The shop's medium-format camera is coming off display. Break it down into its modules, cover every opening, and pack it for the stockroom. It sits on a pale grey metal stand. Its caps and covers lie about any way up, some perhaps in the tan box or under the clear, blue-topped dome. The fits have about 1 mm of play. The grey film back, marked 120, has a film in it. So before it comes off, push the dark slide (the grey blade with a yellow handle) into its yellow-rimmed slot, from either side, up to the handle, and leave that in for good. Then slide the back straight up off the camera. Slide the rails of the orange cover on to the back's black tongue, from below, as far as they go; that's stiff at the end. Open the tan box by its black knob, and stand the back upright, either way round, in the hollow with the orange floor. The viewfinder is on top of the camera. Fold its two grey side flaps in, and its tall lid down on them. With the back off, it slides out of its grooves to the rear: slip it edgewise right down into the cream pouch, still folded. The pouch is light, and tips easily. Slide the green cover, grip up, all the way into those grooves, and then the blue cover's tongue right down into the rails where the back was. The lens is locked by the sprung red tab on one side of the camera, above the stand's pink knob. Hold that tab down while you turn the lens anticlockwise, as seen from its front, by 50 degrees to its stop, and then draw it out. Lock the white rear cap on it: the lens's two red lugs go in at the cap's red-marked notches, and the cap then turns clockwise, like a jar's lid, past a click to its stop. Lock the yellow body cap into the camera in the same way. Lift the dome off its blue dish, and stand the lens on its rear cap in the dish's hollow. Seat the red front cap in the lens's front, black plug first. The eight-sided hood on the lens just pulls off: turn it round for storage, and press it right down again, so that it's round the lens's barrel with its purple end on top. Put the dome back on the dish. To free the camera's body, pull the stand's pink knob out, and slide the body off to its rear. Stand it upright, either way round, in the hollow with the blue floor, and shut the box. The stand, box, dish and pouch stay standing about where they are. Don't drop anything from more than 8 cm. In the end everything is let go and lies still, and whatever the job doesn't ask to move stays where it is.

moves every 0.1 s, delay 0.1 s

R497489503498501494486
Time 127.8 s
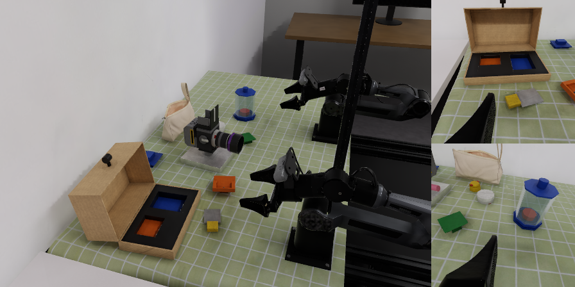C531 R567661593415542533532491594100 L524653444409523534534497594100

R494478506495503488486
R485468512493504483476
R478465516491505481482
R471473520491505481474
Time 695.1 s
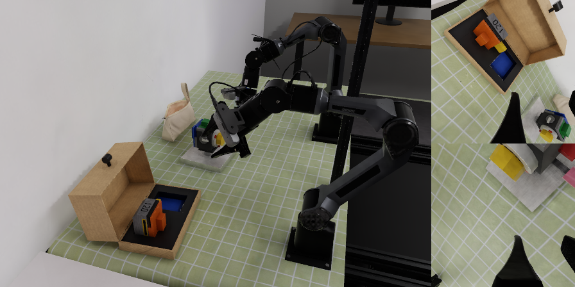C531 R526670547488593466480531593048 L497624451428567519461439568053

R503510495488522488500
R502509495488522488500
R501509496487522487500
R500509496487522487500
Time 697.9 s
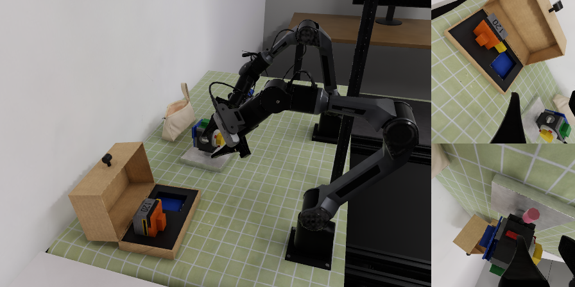C531 R512671546457559432590531471042 L497624451428567519461439568053

R496511502493507493500
R496511503493507493500
R495509503493507493500
R496506501495505495500
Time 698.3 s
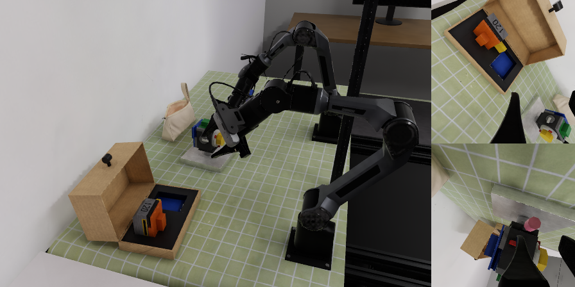C531 R510673547456558432590525463042 L497624451428567519461439568053

R497504499496503497500
R499504498497501498500
R500504498498501498500
R500504498
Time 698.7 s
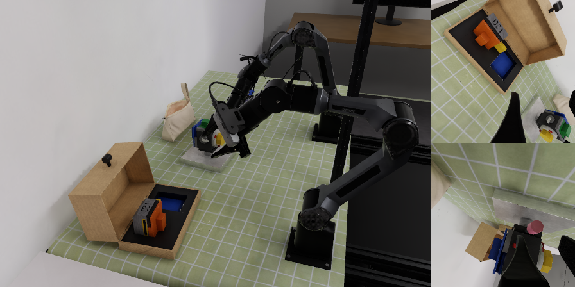C531 R509674547455558432589522460042 L497624451428567519461439568053

R500503498
R500503498
R500503498
R500503498
R500503498
R500503498
R500502498
R501501498
hold
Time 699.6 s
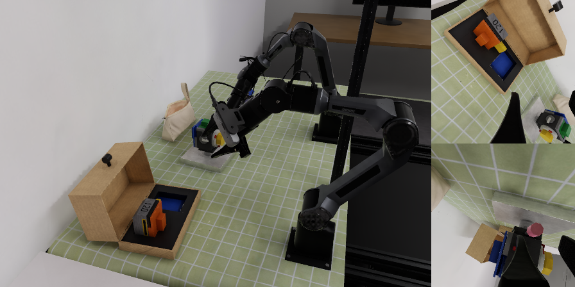C531 R509674547455558432589521459042 L497624451428567519461439568053

R501500498
hold
R501500498
R501500498
hold
R501500498
R501500498
hold
R501501498
hold
R497506493
R494509488
R492511486
R492509490
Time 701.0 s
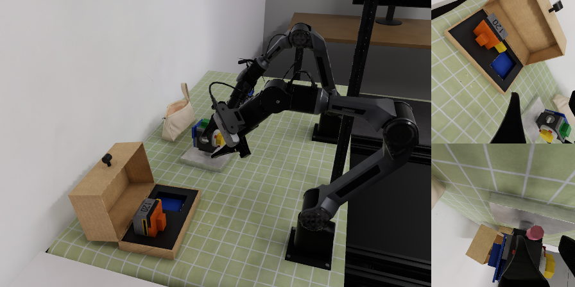C531 R509676546456557431589519458042 L497624451428567519461439568053

R492507494
R492506495
R493506495
R493506495
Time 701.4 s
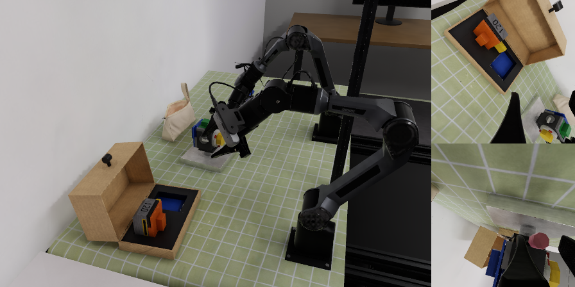C531 R506679542456557431589518458042 L497624451428567519461439568053

R494506495
R494506495
R494505496
R495503498
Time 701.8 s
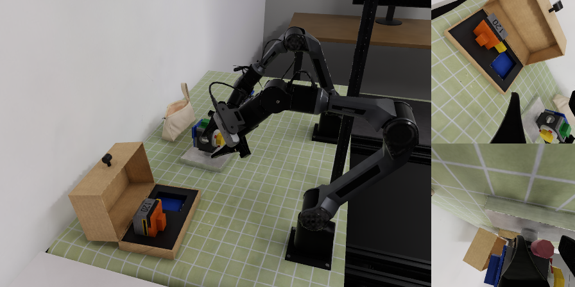C531 R505681540456557431589518458042 L497624451428567519461439568053

R497501499
R498500500
hold
hold
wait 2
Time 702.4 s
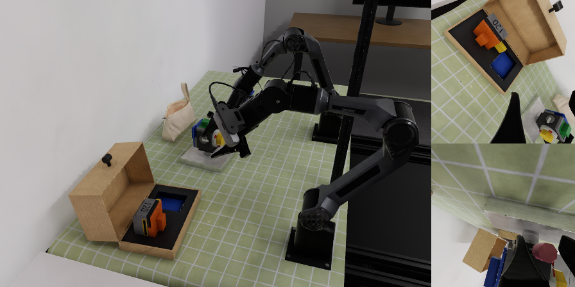C531 R505681540456557431589518458042 L497624451428567519461439568053

hold
hold
R499499500500500501460
R500499500500500501460
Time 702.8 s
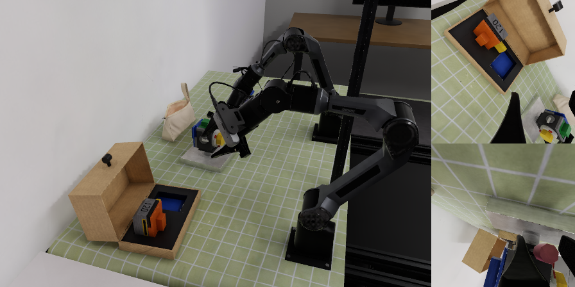C531 R504681540455558432589520459035 L497624451428567519461439568053

R500499500500500500473
R501500500500500500483
R501500500500500500483
R501500500500500500483
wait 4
R501500503
R502500506
R502500505
R503500507
R504500509
R505500511
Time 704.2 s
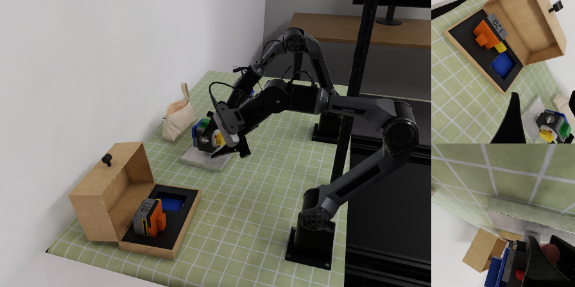C531 R504681540455557432589520458018 L497624451428567519461439568053

R505500512
R506500512
R506500512
R505500510
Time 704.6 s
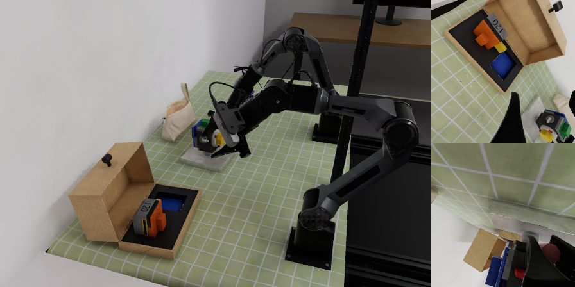C531 R505681542455557432589520458018 L497624451428567519461439568053

R504500507
R500500500
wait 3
R500500501500500500518
R500500501500500500518
R500500501500500500514
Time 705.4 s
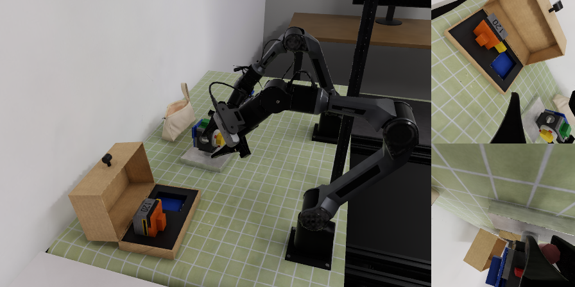C531 R505681542455557432589520458020 L497624451428567519461439568053

hold
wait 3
R507492509
R513484518
R517472518502498503505
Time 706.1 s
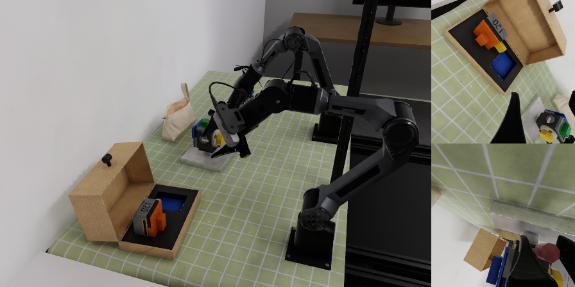C531 R506680544454557432589521459035 L497624451428567519461439568053

R519464513503496506505
R518467501506491509507
R517472492509487511505
R516481487511483511506
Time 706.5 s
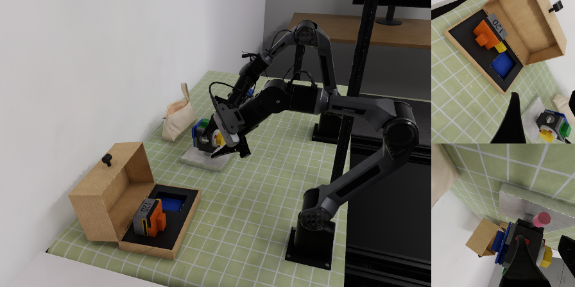C531 R509671549453557433588529463041 L497624451428567519461439568053

R517486485513481512500
R517490483513479511500
R516491483514479511500
R515493484514479511505
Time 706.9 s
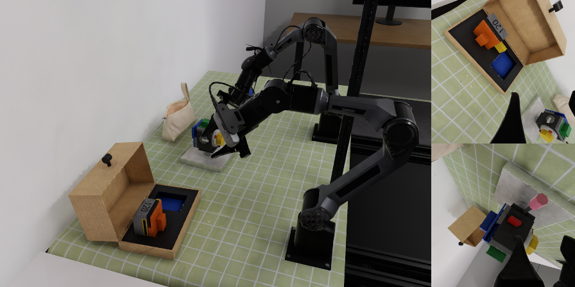C531 R514666546458561433588545486047 L497624451428567519461439568053

R514493486514479512505
R513494488514479512505
R512495489514479512500
R512496489514479511500
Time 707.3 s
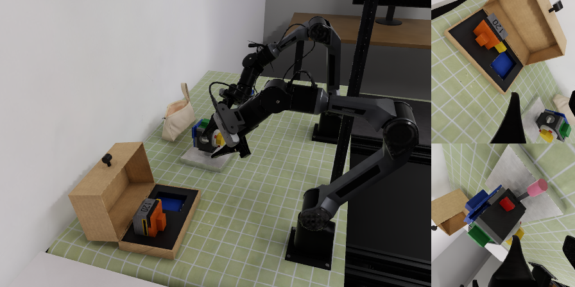C531 R519666544465567434582555512053 L497624451428567519461439568053

R511497490514478511500
R511497491514478511500
R511497492513478511500
R511497492513478511506
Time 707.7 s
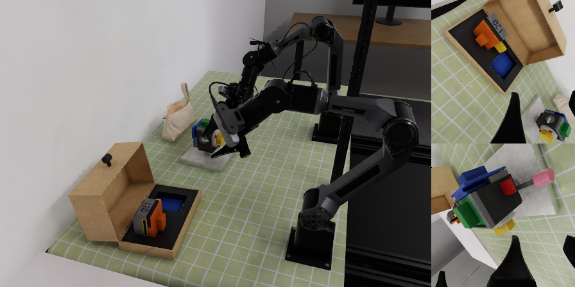C531 R522666543471572437572560535054 L497624451428567519461439568053

R510498493513478511506
R509498494513478511505
R509498495514478511500
R508498496514478511500
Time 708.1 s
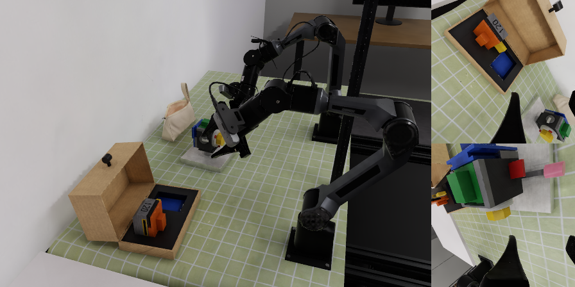C531 R524667542477579442552560561060 L497624451428567519461439568053

R508498496513478511500
R507498497513478511500
R506498498513478510500
R505498498514477510506
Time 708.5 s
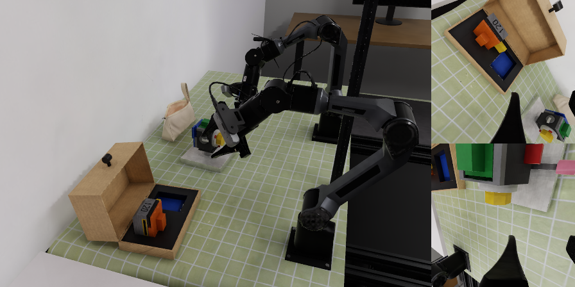C531 R526667543482584449530554579061 L497624451428567519461439568053

R504498499514477510506
R504498499513477510505
R504498500513478510500
R503497500513478510500
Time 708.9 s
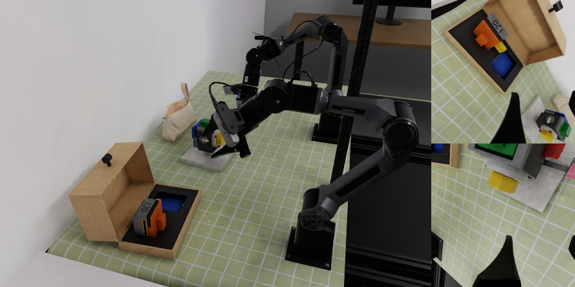C531 R527667544485589457505544590068 L497624451428567519461439568053

R502496500513478510500
R501496500513477510500
R500496501513477510500
R500496501513477509505
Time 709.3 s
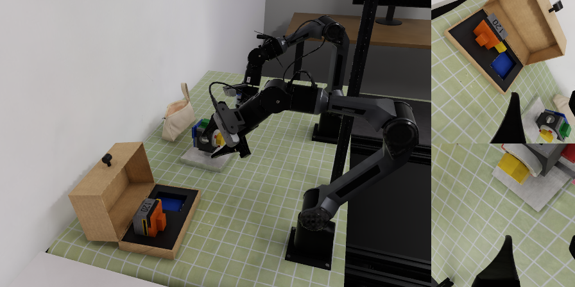C531 R527667545485593465483532593068 L497624451428567519461439568053

R499495501513477509505
R498494501514478509500
R498494501514478509500
R497494501514478509500
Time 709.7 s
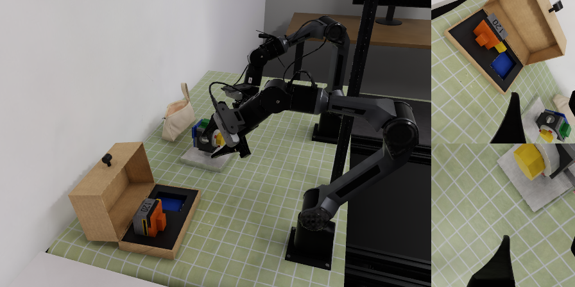C531 R525666546485596476455515588073 L497624451428567519461439568053

R496494501513477509500
R495493501513477508505
R495492501513477508505
R494492500514478508505
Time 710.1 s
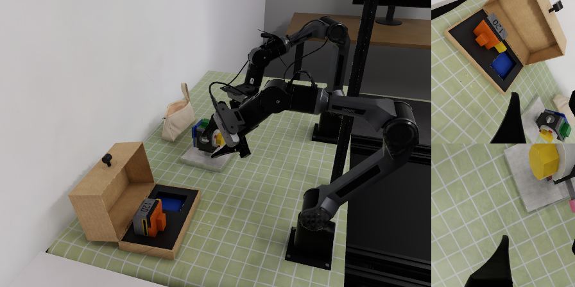C531 R523664546482597485435499576076 L497624451428567519461439568053

R494492500514478508500
R493491500514478508500
R493491500514478508500
R492491499514478508500
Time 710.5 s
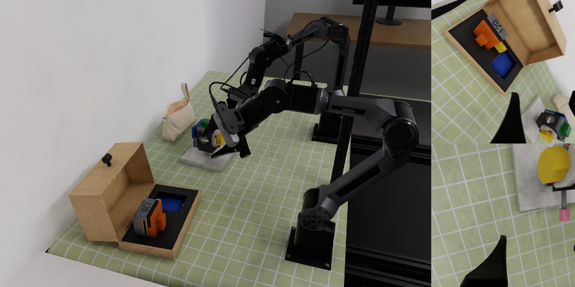C531 R521662546477597495419484557080 L497624451428567519461439568053

R492490499515478508500
R491489498515478508505
R490489498515478507505
R490488497515478507505
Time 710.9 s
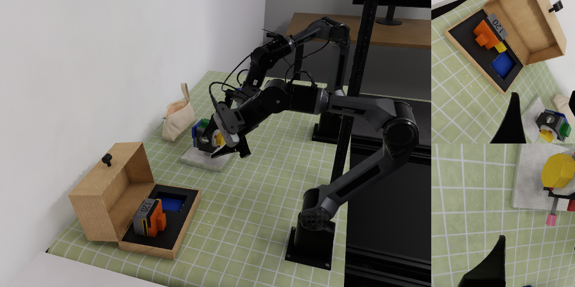C531 R518659546470595503410471533083 L497624451428567519461439568053

R489489497515478507500
R490490496515479506500
R489490495516479506500
R489490494516479506500
